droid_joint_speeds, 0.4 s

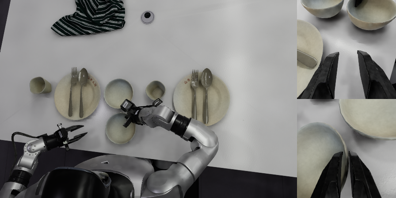R joints -40 -40 56 -18 84 53 -9, 208 29 33, 8 68 -73, 81 -47 -35, 8. L joints 48 68 6 -14 -36 -17 -51, 146 192 57, 40 -74 -54, -88 -48 0, 24. Camera 145 -202 850, 15 18 -97, 4 -98 -18

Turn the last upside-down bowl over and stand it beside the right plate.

[-0.07, -0.16, -0.17, -0.19, 0.37, 0.11, -0.24, 1.00, 0.00, 0.00, 0.00, 0.00, 0.00, 0.00, 0.00, 0.69]
